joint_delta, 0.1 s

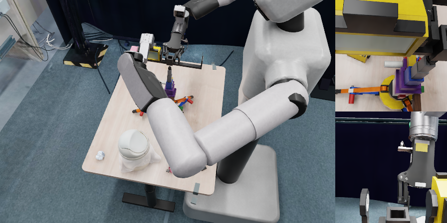R joints 56 69 -85 -95 74 -27 59, 356 -93 403, 1 100 -2, 100 -1 1, 25. L joints -83 42 87 -97 -42 49 -57, 404 30 344, -7 -47 -88, -100 -2 9, 40. Camera 214 696 1121, 11 -59 -80, -98 -19 0

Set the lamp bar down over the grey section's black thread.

R494492496510499491502489 L491500512500487494509501
